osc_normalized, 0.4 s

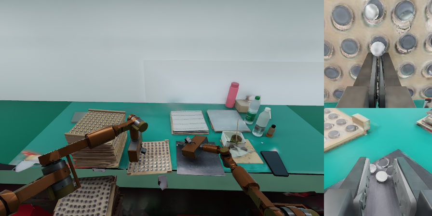R 863 -116 25, 58 69 -42, 77 -64 1, 15. L 744 141 27, 1 -1 -100, -100 4 -1, 0. Base. Camera 158 0 742, 84 0 -54, 1 -100 0

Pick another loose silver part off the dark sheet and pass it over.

[0.009, 0.009, -0.032, 0.000, 0.000, 0.000, 0.69, -0.005, 0.003, -0.029, 0.000, 0.000, 0.000, 1.00, 0.000, 0.000, 0.000]
